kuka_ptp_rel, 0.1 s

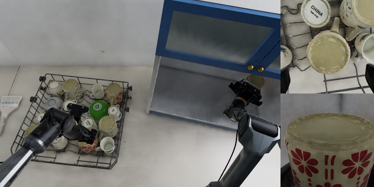R joints -26 129 -66 24 -53 -12, 478 -621 140, 70 -71 -11, -71 -70 -3, 81. L joints -23 85 -58 1 63 -8, 253 193 163, 12 -2 -99, -28 -96 -2, 99. Camera 11 -2 871, 52 -7 -85, -6 -100 4

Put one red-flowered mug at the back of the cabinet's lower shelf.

R: PTP_REL {A1 0.01, A2 0.55, A3 0.24, A4 -0.35, A5 0.03, A6 0.50}
R: GRIP(63.8)
